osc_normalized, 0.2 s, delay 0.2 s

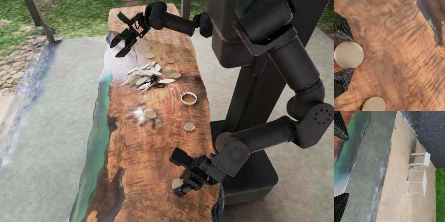R 492 -324 179, 79 24 -56, 28 -96 -1, 95. L 258 396 20, 36 -25 -90, -57 -82 0, 53. Camera 371 778 917, -11 -65 -75, -99 17 0

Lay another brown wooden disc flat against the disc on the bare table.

[0.000, 0.000, 0.000, 0.000, 0.000, 0.000, -1.00, -0.004, 0.000, -0.008, 0.000, 0.000, 0.000, 0.16]
